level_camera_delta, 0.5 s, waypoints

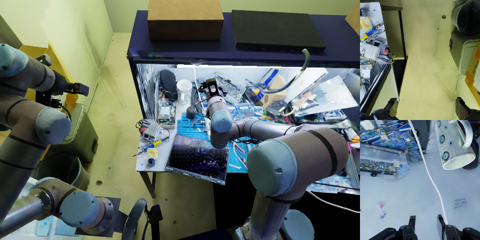R 164 715 678, -2 29 96, -98 -20 4, 35. L -389 578 488, 2 89 46, -100 -1 6, 87. Camera 992, 2 84 54, 100 -2 0

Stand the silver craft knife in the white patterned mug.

R629546445466540556499
